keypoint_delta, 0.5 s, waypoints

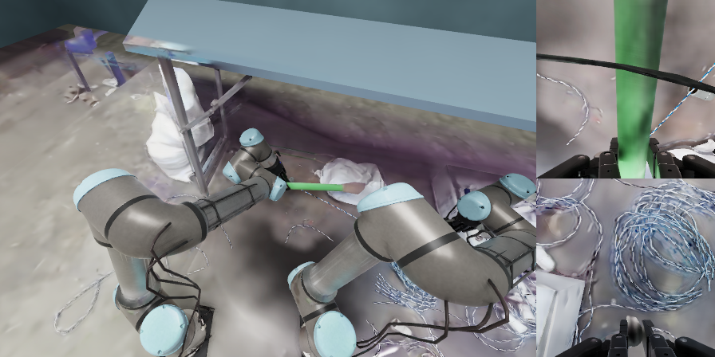R 717 800 378, -1 100 0, -100 -1 7, 18. L 101 788 591, 50 87 -1, 3 0 100, 31. Camera 979, 2 78 62, 100 -2 0

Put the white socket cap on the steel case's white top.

R651484536481501497517501503 L478580341499501437491501501
